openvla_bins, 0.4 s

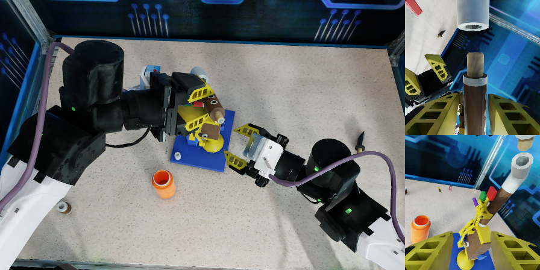R 63 16 611, -83 -41 38, 43 -90 -3, 39. L 5 -54 512, 88 -15 45, 14 -83 -54, 30. Camera 826, 1 -43 -90

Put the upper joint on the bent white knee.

128 128 128 128 128 128 106 127 123 135 125 128 131 0
